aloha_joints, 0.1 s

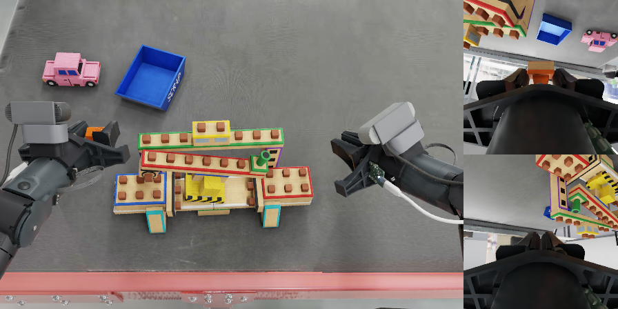R joints -14 64 -55 53 51 -69, 323 -215 243, 68 48 -56, -58 82 1, 0. L joints -16 67 -57 6 25 -21, 353 174 245, 83 -25 -50, 16 96 -22, 31. Camera -6 -4 840, 46 -5 -88, -4 -100 3
[-0.284, 1.173, -1.003, 0.098, 0.440, -0.362, 0.36, -0.240, 1.124, -0.954, 0.918, 0.891, -1.210, 0.00]

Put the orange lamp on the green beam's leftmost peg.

[-0.323, 1.241, -1.109, 0.166, 0.550, -0.462, 0.00, -0.240, 1.124, -0.954, 0.918, 0.891, -1.210, 0.00]
